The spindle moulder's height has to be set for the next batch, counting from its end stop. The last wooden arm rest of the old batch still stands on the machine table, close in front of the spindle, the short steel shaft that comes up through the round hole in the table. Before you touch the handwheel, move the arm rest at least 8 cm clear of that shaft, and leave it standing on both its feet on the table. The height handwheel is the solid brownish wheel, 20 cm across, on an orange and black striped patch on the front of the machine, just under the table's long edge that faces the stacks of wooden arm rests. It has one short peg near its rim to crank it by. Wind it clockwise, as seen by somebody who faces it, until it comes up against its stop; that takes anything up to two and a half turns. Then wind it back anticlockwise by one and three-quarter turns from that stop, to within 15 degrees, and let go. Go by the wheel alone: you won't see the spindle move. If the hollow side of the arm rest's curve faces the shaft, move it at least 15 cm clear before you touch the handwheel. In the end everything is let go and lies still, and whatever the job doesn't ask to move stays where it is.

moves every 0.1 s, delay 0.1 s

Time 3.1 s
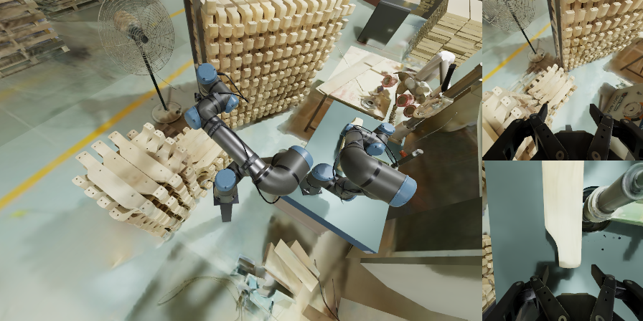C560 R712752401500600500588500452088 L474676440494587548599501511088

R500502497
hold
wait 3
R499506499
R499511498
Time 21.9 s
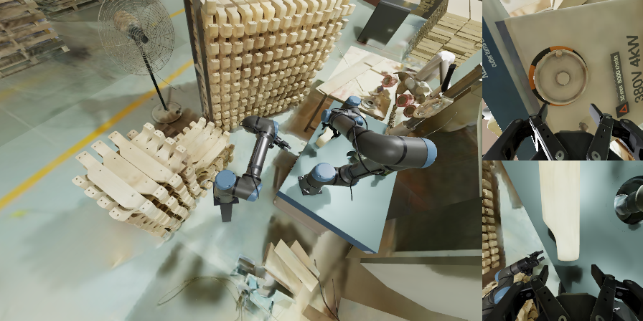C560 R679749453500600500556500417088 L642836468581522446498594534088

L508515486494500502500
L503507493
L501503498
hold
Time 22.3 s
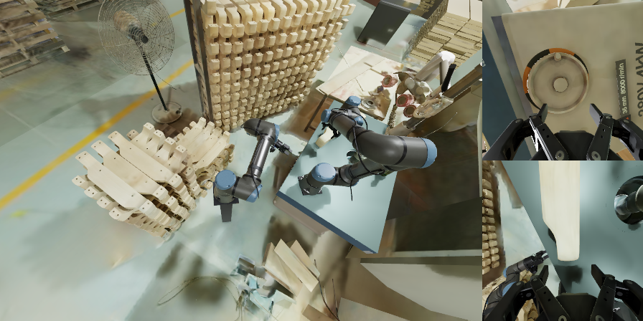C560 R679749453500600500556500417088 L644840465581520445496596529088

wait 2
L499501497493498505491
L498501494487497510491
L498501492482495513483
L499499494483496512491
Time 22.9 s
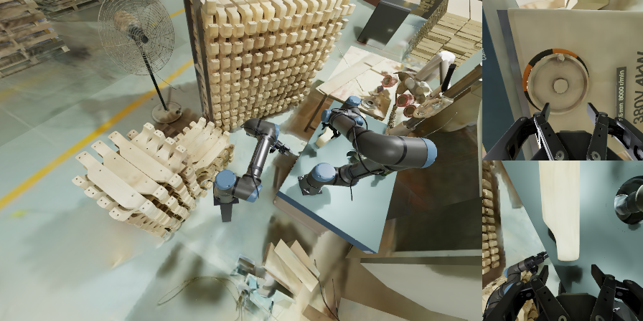C560 R679749453500600500556500417088 L643840463581521445486598516079

L499499494482495512483
L498498494482496512490
L498499494482495512482
L498499494483496512491
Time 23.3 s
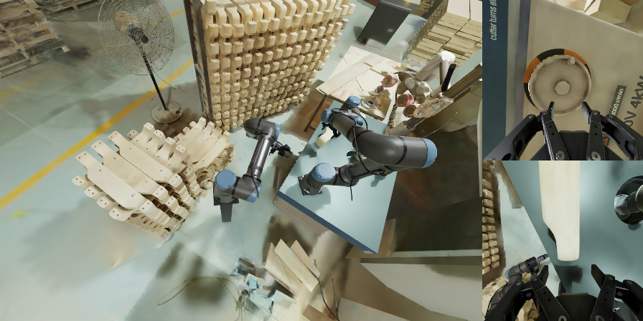C560 R679749453500600500556500417088 L643841460581520444470595492061

L498499494482495513484
L498498494482496513493
L499499494482495512488
L499499494483496512495
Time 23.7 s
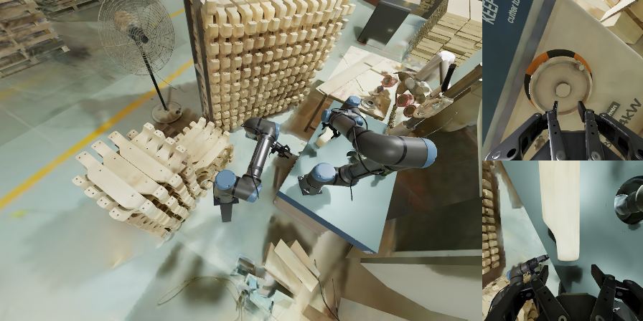C560 R679749453500600500556500417088 L642841458581521444457585469045

L499499493482495512493
L498498493482496512500
L498499493482495512500
L498499494483496512500
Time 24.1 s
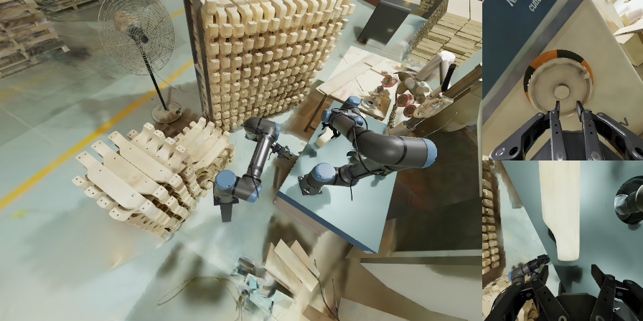C560 R679749453500600500556500417088 L641841455581520444447567448038

L498499494482495513500
L498499494482496513500
L499499494482495513500
L499499494483496512500
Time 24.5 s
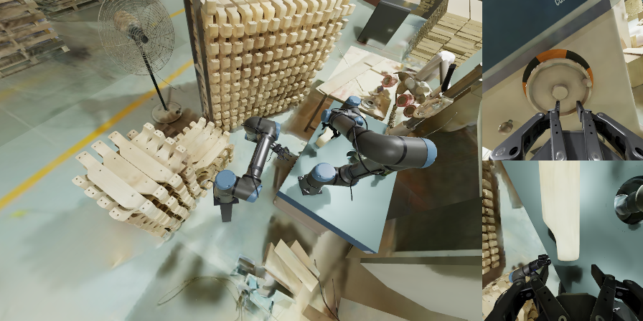C560 R679749453500600500556500417088 L640842453580521444442544432038

L499499494483495512500
L498499494482496512500
L498499493482495512500
L498499493482496512500
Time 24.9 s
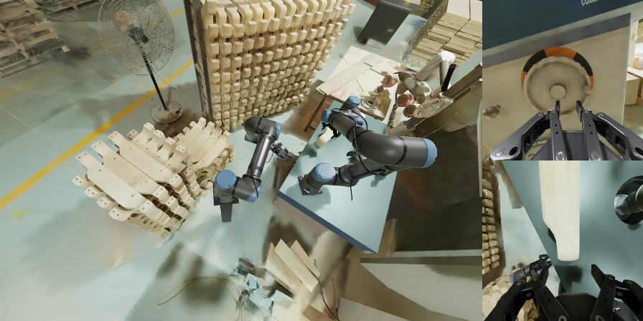C560 R679749453500600500556500417088 L640842450581520444441518421038

L498499494483495512500
L498499494482496513500
L498499494482495513500
L499499494482496512500
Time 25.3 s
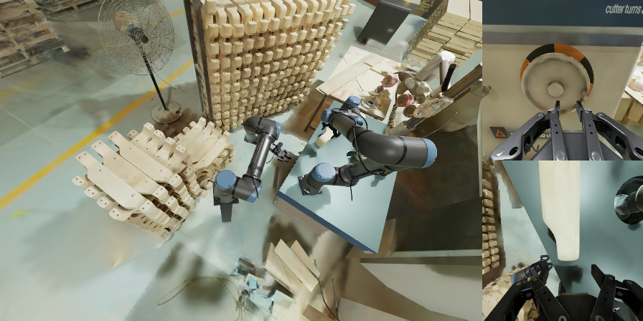C560 R679749453500600500556500417088 L639842448580521444445490417038

L499499494483495512500
L499498494483496512500
L498499493482495513500
L498499493482496512500
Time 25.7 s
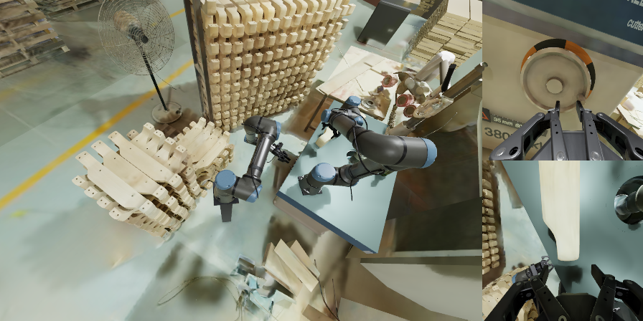C560 R679749453500600500556500417088 L638842445580521444454463419038

L498499493482495512500
L498499494483496512500
L498499494482495513500
L499499494482496513500
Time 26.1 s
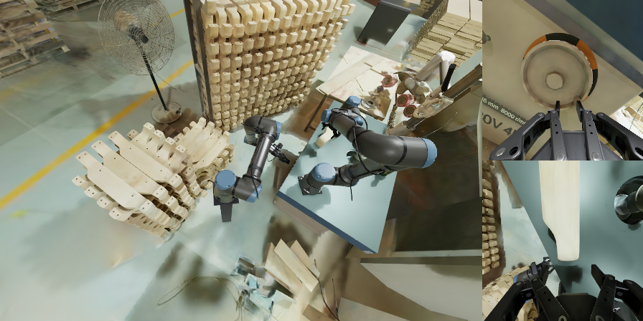C560 R679749453500600500556500417088 L637843443580521444466439428038

L499499494482495512500
L499499494483496512500
L498499494483495512500
L498499494482495513500
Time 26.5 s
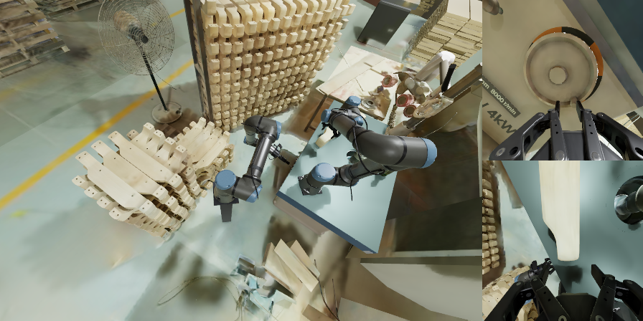C560 R679749453500600500556500417088 L637843440580521444481420443038

L498499493482495512500
L498499494482496512500
L499499493482496512500
L500499493483496512500
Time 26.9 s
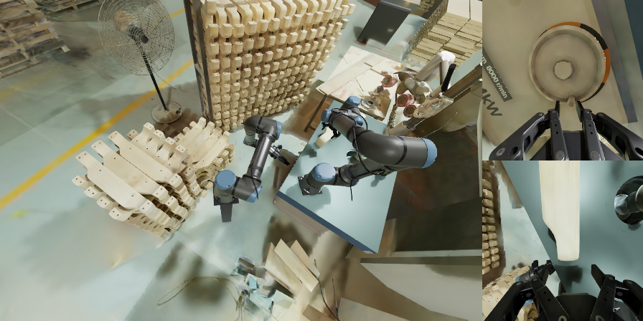C560 R679749453500600500556500417088 L636843438580520444498407463038

L501499495489497508500
L502498497495498504500
L504498498498499501500
L505498497498499501500
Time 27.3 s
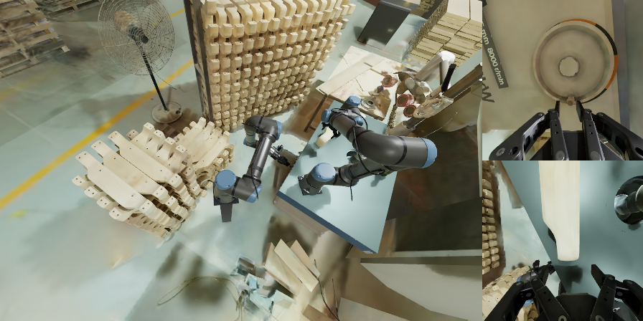C560 R679749453500600500556500417088 L636843436581521445506404473038

L505499497498500501500
L503500497498500502500
L503500497
L503500497
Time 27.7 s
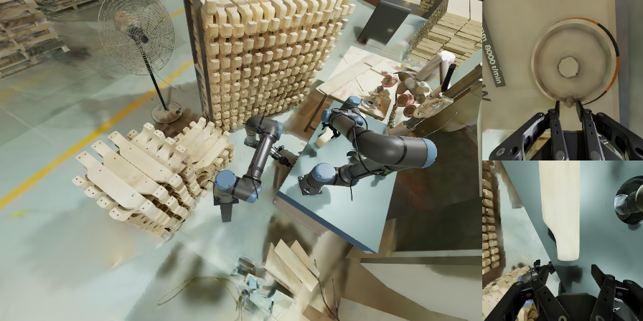C560 R679749453500600500556500417088 L638843435580521444508403476038

L503500497499499501500
L502500497
L502500497
L502500497499500501500
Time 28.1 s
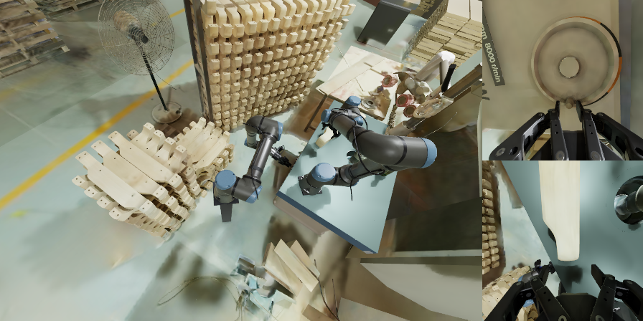C560 R679749453500600500556500417088 L639843434581521445509403476038

L502500498
L502500498498500501500
L502500498
L503500497
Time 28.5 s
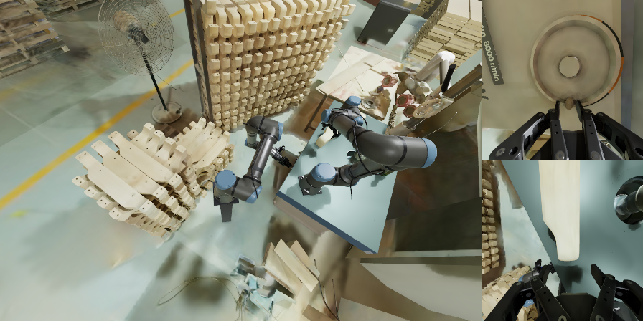C560 R679749453500600500556500417088 L639843434581521445510403478038

L502500497499500501500
L502500497
L502501497498500501500
L502500498
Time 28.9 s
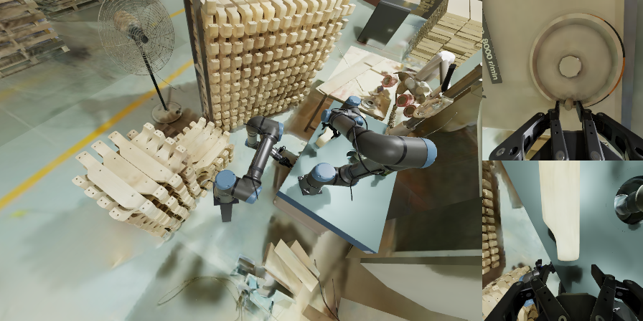C560 R679749453500600500556500417088 L640843433580521444511403479038

hold
hold
hold
hold
L500502500502500499489
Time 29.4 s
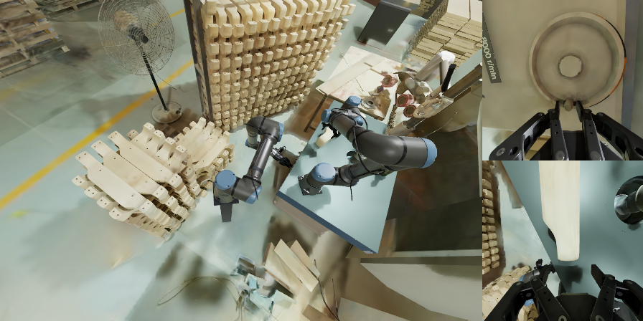C560 R679749453500600500556500417088 L640843433580521444511403480038

L500504500505501497489
L500506500506501496490
L500506500506502495500
L500506501506502496500
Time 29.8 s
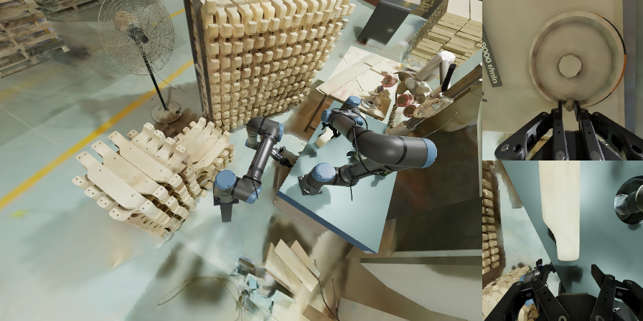C560 R679749453500600500556500417088 L641844433581521445507404474027

L500506501507502496500
L500507501506501496500
L501507501506501495500
L501506501506502496500
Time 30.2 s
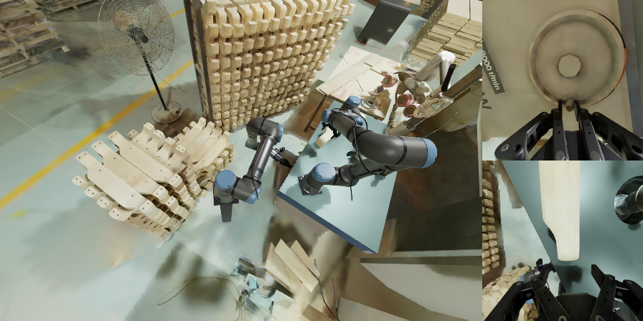C560 R679749453500600500556500417088 L641846433581520445501406466027

L501506501506502496500
L501506502507502496500
L501506502506501495500
L501506502506501496500
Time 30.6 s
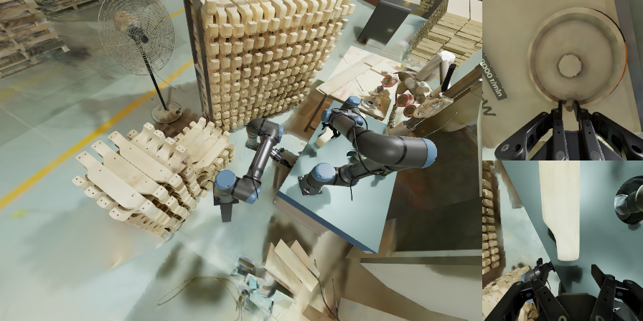C560 R679749453500600500556500417088 L641848434581521444495409459027

L501506502506501496500
L501506502507502496500
L501506502507502496500
L501506502506502496500
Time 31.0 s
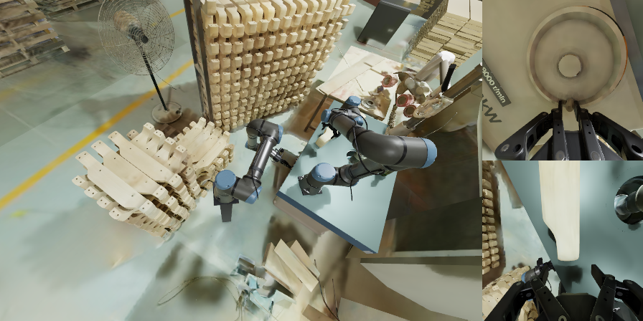C560 R679749453500600500556500417088 L642850434581521445489413452027

L501505502506502496500
L501505502506502495500
L501505502506502496500
L501506502506501496500
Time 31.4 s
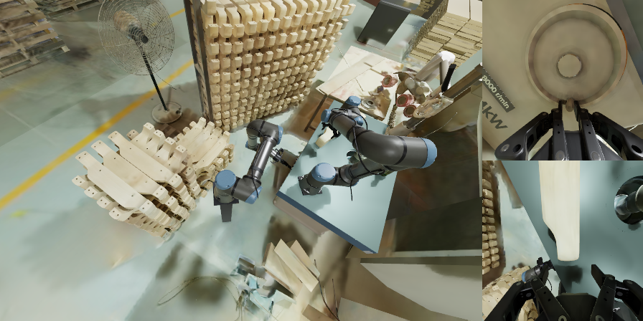C560 R679749453500600500556500417088 L642852435580520444483418446027

L501506502506501496500
L501506503507501495500
L502505503507502496500
L502505503506502496500
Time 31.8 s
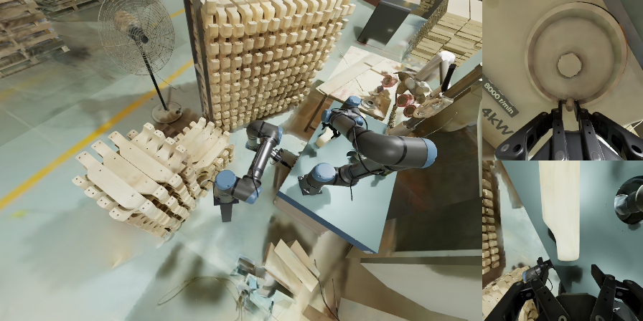C560 R679749453500600500556500417088 L643853436581521445478423440027

L502505503506502496500
L502505503506502495500
L502504503507501496500
L502504503506501496500
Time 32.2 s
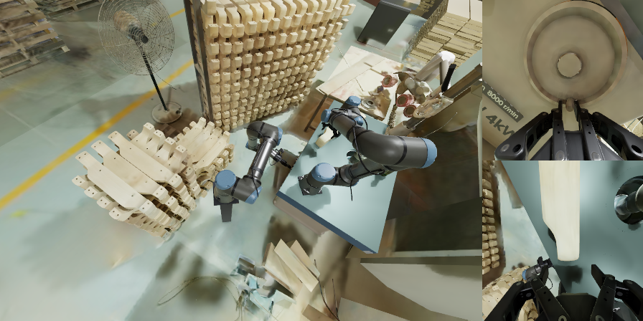C560 R679749453500600500556500417088 L644855437580521444473430435027

L502504503506501496500
L502505503506502495500
L502505504506502496500
L502504504506502496500
